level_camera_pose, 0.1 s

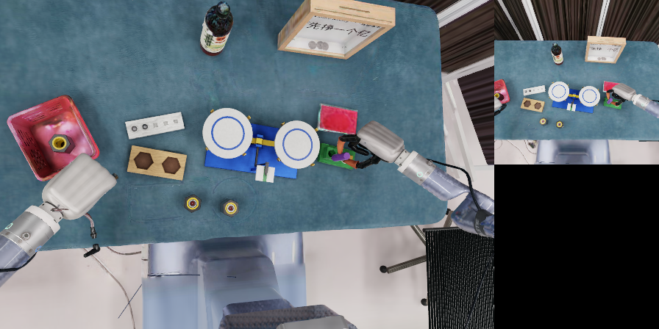R 456 781 65, -57 71 -41, -57 2 82, 17, tips -12 100 116, -26 122 138, -29 76 89, -43 78 74, -58 79 61. L -119 743 -17, 18 97 -18, 70 0 71, 0, tips 2 101 106, 25 107 138, 23 80 76, 40 82 68, 57 81 60. Camera 894, 25 97 5, 97 -25 0
R614695266443571459443502582017t500500500i500500500m500500500r500500500l500500500 L470686246518597482570500571000t500500500i500500500m500500500r500500500l500500500

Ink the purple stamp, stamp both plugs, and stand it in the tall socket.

R615696269441571461446501584000i500499500
